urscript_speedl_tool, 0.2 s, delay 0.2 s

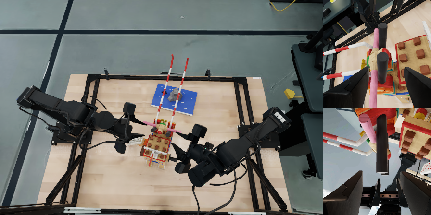R 54 730 202, -67 45 59, -40 45 -80, 40. L -78 727 243, 86 51 4, -24 46 -86, 39. Camera 1034, 0 91 42, 100 0 0

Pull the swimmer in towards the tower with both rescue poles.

speedl(in_tool([0.000, 0.002, -0.018, 0.00, 0.00, 0.00]), a=5) # right
rq_move(126) # right
speedl(in_tool([-0.002, 0.001, -0.022, 0.00, 0.00, 0.00]), a=5) # left
rq_move(126) # left
